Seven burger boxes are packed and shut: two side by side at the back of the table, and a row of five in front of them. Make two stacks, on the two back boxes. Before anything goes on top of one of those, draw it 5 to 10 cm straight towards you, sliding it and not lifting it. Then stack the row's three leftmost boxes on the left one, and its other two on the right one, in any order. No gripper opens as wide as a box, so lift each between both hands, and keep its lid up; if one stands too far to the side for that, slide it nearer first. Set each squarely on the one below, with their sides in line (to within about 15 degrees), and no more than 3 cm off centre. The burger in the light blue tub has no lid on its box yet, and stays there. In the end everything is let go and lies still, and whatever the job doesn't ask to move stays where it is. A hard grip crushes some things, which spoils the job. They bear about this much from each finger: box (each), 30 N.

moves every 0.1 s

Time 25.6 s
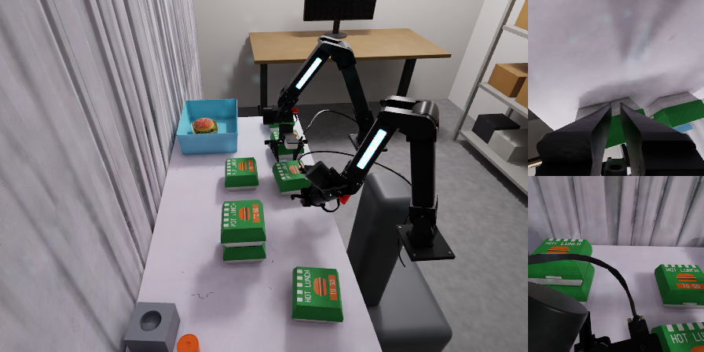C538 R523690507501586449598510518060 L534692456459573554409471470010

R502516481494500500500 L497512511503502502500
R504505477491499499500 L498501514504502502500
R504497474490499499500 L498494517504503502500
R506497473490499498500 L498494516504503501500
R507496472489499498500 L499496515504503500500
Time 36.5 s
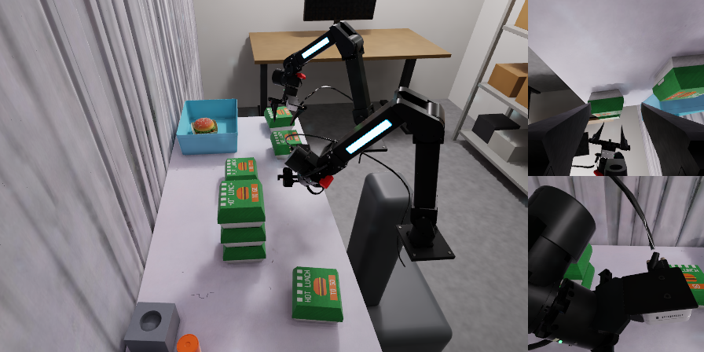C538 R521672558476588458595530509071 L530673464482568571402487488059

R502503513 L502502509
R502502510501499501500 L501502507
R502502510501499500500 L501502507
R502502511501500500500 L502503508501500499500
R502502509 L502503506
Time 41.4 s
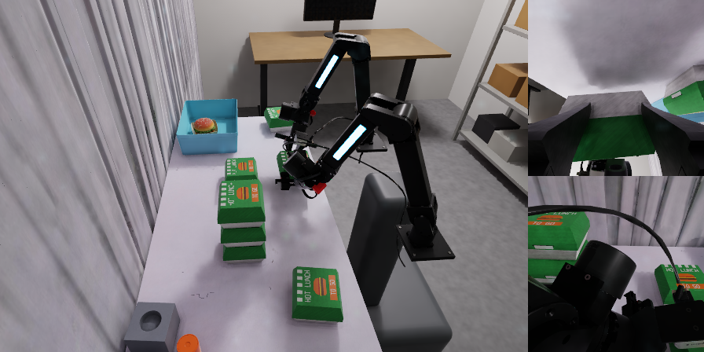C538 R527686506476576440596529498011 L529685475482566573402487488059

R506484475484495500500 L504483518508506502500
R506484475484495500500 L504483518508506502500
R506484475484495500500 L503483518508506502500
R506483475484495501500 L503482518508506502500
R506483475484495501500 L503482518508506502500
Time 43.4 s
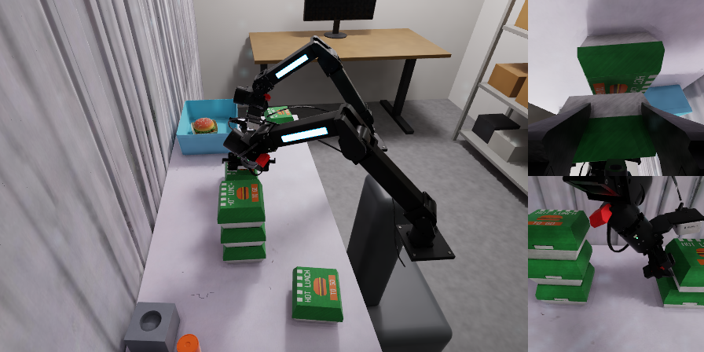C538 R483671510475576439595530499011 L485670478481572567402486487059

R491487465484493499500 L494488525509507500500
R491488466484493499500 L493489526509507500500
R490488465484493499500 L492490526509507500500
R495487464484493499500 L498489526509507500500
R501490464484493499500 L504491525509507500500
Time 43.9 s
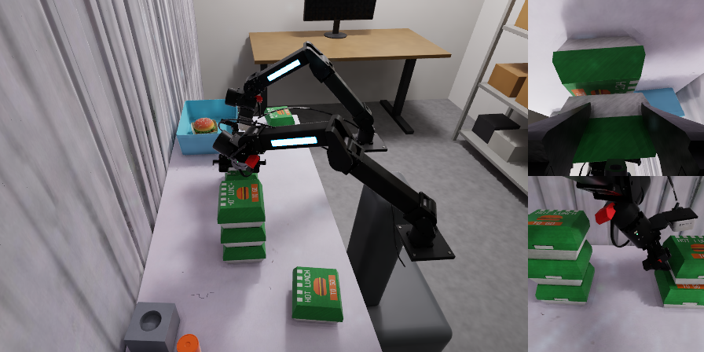C538 R476673510476575439596529499011 L478672478482573566402487487059

R505492464484493499500 L507493525509508500500
R506493465484494499500 L508494526509508500500
R505492465484494500500 L508493526510507501500
R505493465485494500500 L508492526510507501500
R505494465485493500500 L508492527510507501500
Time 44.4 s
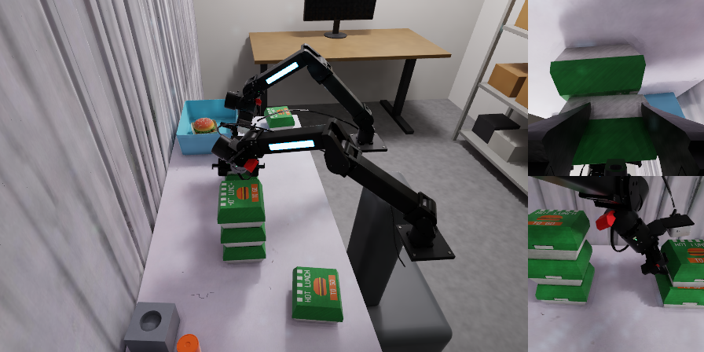C538 R475676509476575438596529498011 L478676478482573566402487488059

R506493466485493500500 L508491527510507501500
R506491466485493500500 L509490527510507501500
R506488467486494500500 L510487527509507501500
R506488467486494500500 L510486527509507501500
R506488467486494500500 L510486526509507501500
R506488468486494500500 L510486527509507501500
R506488467486494500500 L510486527509507501500
R506488467486494500500 L510485527509507501500
R506488468486494500500 L510485527509507501500
R504489481489495500500 L509489513506505500500
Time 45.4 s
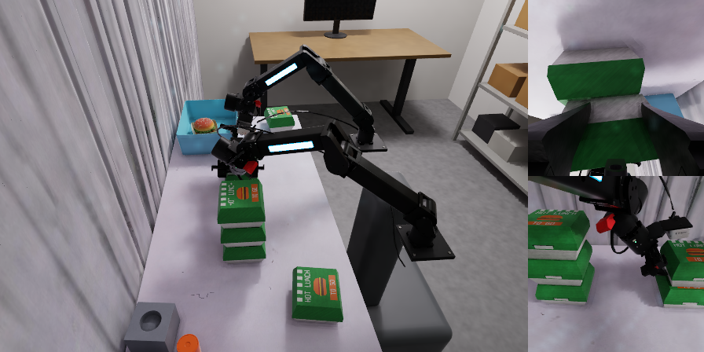C538 R475677509477574437596528498010 L477677478482573566402487487059

R502491494492496500500 L508493499504503499500
R500493507495498501500 L507496487501501498500
R497496519500500502500 L503499477498499498500
R510498522 L514500480497498499500
R526500517502501500500 L527500486
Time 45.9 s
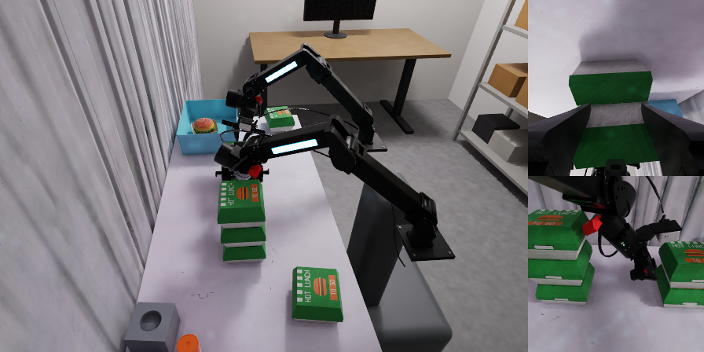C538 R479675514478573436596528499010 L484678471485574565401491487059

R535499509501500501540 L533495496500499502500
R535497506500500502540 L534491503502500503500
R534497507500500502540 L533492503502500502500
R534497507500500502529 L533493501
R533497512501500502517 L532493501502499501500
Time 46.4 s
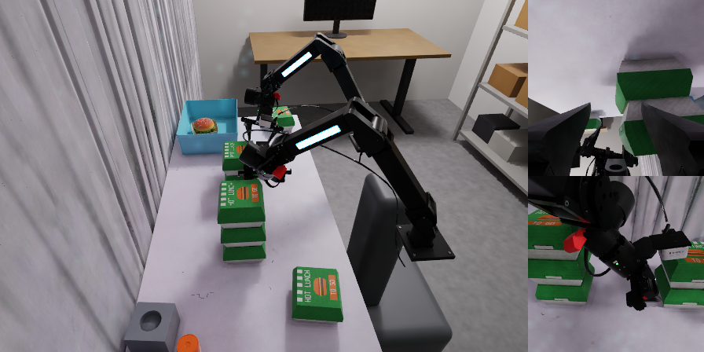C538 R497674518478574436596527499068 L502676471485573566401490488059

R531497517502499502506 L531493502502499502500
R525497526504499502500 L525494502502499502500
R520498531506499502500 L520495501
R515499535507499501500 L512496500
R510500537508498501500 L508497499501499501500
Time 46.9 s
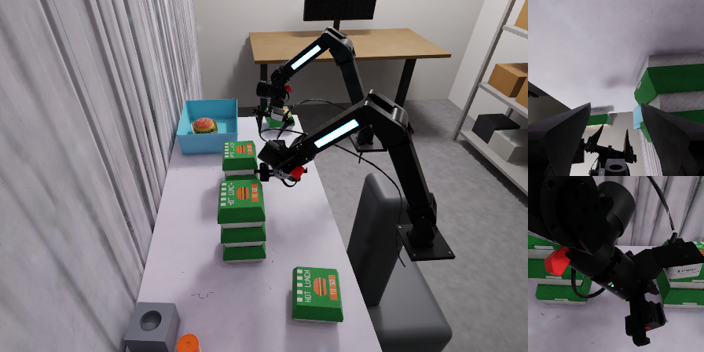C538 R506672531476578443595530501071 L513675471484571568401489488059

R506499538508498501500 L505498499
R504499538508498501500 L505498499
R505499538508499501500 L505497500501499500500
R506499538508499501500 L506497500
R505499539508498501500 L506497500
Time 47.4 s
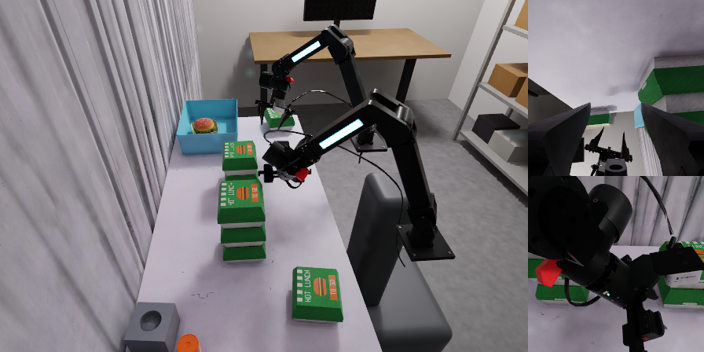C538 R507671550475585453595532506071 L516675471484571569401489488059

R505500539508498500500 L506497500502500500500
R505500538508498500500 L506497501
R505499538508499500500 L507496501
R505499538508499501500 L506496501
R505500539508499501500 L506496501
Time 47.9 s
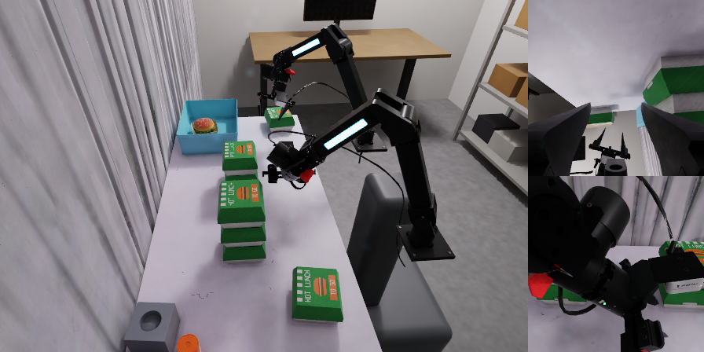C538 R509671569474590465594532512071 L519675470484570569401490488059

R505500539508498500500 L506497500502500500500
R505500539508498500500 L507497500
R505500538507498500500 L507497501
R505501538507499500500 L506496501
R505502538508499500500 L506496501
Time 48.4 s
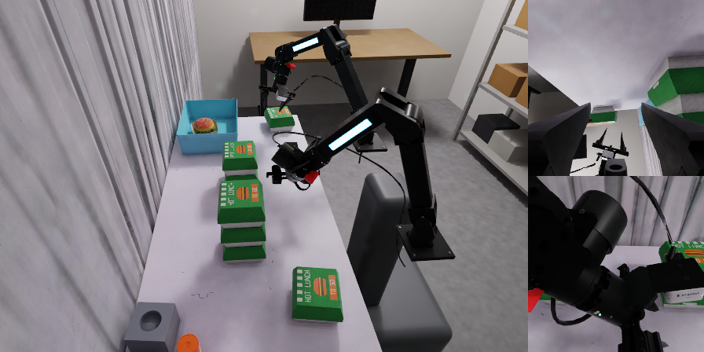C538 R510670587473593476593531517071 L523675470484570570401490488059

R505502538508499501500 L506497500502500500500
R504503539508499501500 L507497500
R504504539508499501500 L507497500
R504505539508498500500 L506496501
R504505539508498500500 L506496501502501500500
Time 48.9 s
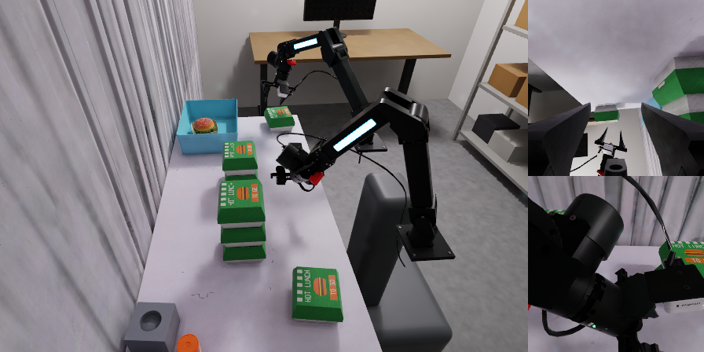C538 R511671606472595488593531522071 L526675470485569571401490488059

R503504524505499500500 L504497501
R504504520504499500500 L503497501
R501504522504499500500 L504497500
R503505525505500500500 L504496500
R504505515 L502496501
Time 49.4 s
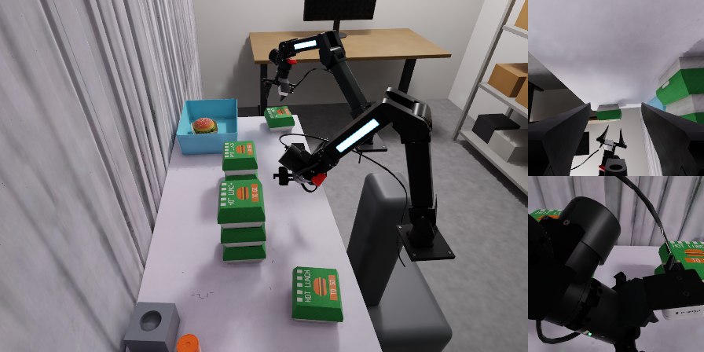C538 R513672616471596495592529525071 L528675469485568572401491489059

R501503512503499500500 L501497501
R499503513 L502497501
R501503514502500500500 L502497501
R503504511502500500500 L501496501
R502503508 L501497501
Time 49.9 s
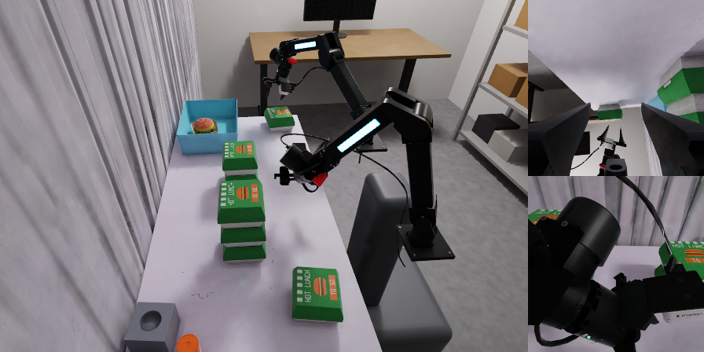C538 R513673621471596498592529527071 L529675469485568572401490489059

R501503509502500500500 L501497501
R501504510 L501497501
R502504510502500500500 L501497501
R502503506 L501498501
R501502503
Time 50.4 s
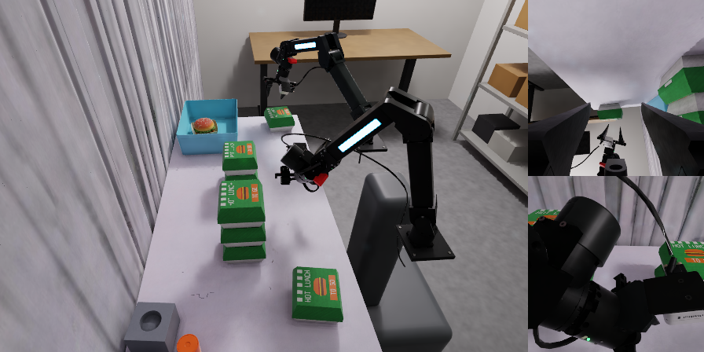C538 R514673624471596500592528528071 L529675469485568572401490489059

R499502502
R499502502
R500503501
R500503501
R500502501
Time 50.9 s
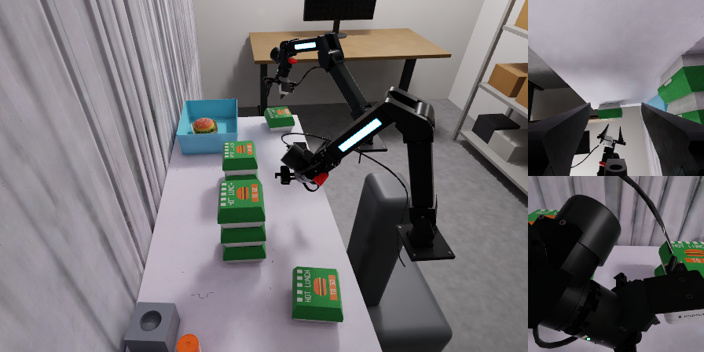C538 R513673625470596500592528528071 L529675470485568572401490489059

R500502500
hold
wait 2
R501512499 L500514499
R501523499 L500529500501500501500
R501530499 L501539499
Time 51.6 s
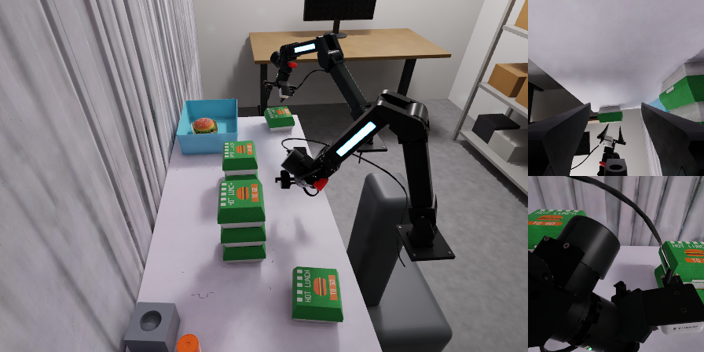C538 R514679624471596500592528528071 L530681469485568572401490489059

R501530500 L500538500
R501528495 L498533501501500502500
R502525491 L498532501
R503515481498502500500 L499519501
R502504474496504500500 L499508500
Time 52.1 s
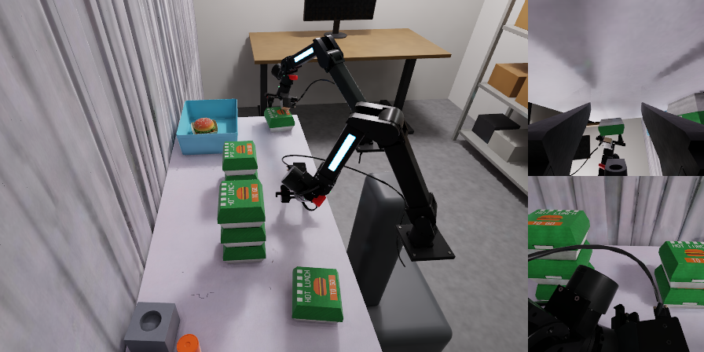C538 R516691619472596498593527526071 L530695470484567573401489489059

R504500468491508500500 L499502500
R507503463487510500500 L500503499
R507505457483509500500 L501503499
R504503455483506500500 L501503499
R502500455482503500500 L501503499
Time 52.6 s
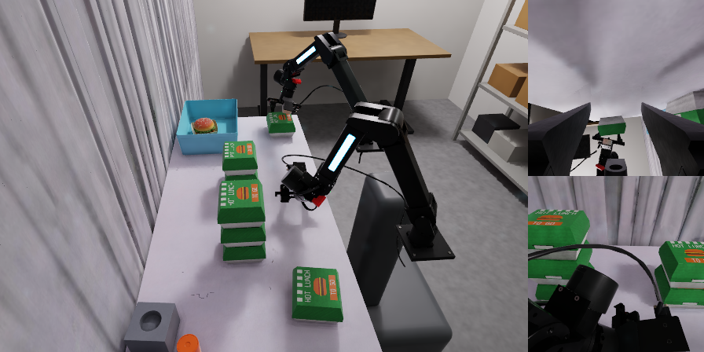C538 R519693604472595484595529511071 L529695470484567573401488489059

R501498454482502501500 L501503499
R502498453482501501500 L501502499
R502498453483501500500
R501497454488501500500
R501497454492501500500
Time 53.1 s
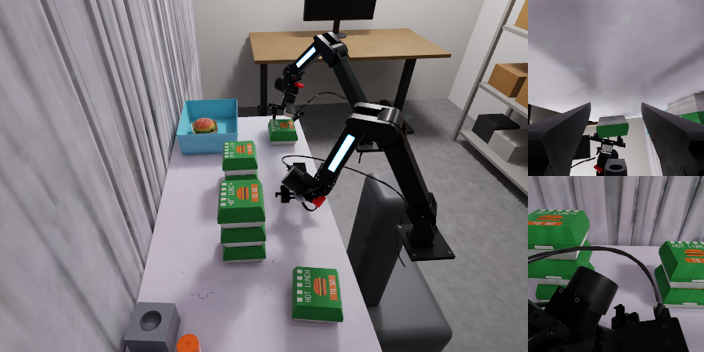C538 R521693585473590466595530504071 L530695470484567573401489489059

R500496456495500501500
R500496459497501502500
R500497459
R499497459
R499497459
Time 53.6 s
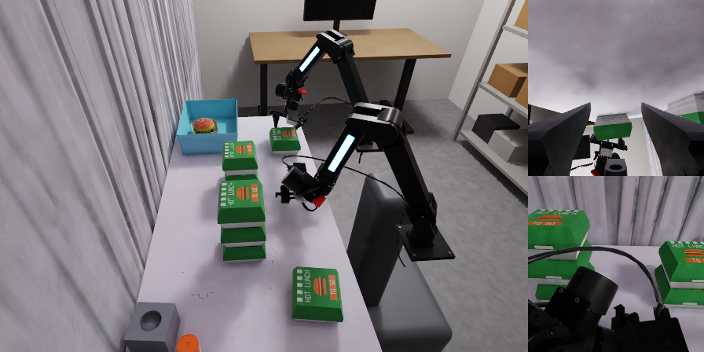C538 R522693566473590465595530504071 L530695470484567573401489489059

R500496459
R500497459
R500497459
R500497459
R501497459
